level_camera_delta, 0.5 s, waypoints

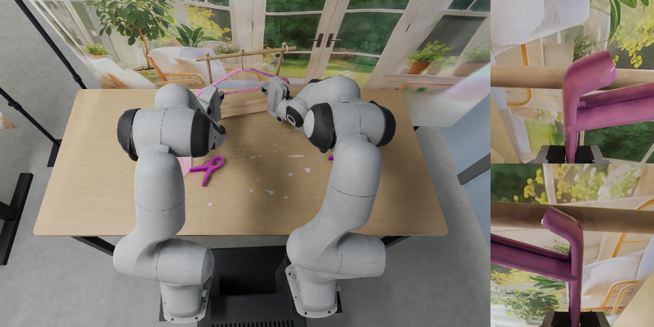R 83 983 856, -69 -1 73, 0 100 1, 6. L -97 984 818, 52 -1 85, 0 -100 -1, 6. Camera 1154, 0 89 46, 100 0 0

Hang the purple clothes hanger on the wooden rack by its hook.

R500500499500500501518 L499499502500500500519
